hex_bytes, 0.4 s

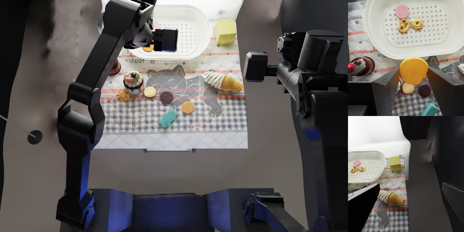R 255 572 332, 2 64 77, 100 0 -2, 86. L -70 695 443, 9 94 32, 99 -6 -12, 36. Camera 862, 1 95 31, 100 -1 0

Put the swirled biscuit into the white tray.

80080080080080080000096C926C728CC956735A96
